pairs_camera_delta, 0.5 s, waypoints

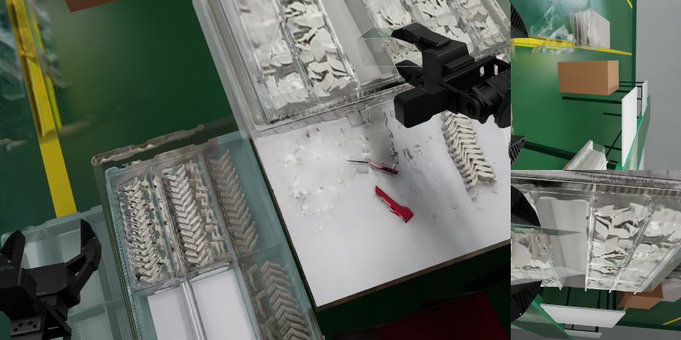R 262 -218 925, -37 -47 80, -27 -77 -58, 56. L -320 82 817, -16 -76 63, 98 -17 5, 94. Camera 969, 0 -40 -92

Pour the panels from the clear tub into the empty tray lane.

R: position x=+2 y=-67 z=+44 rotation rx=+3.1 ry=+19.8 rz=-21.2 grip=-16
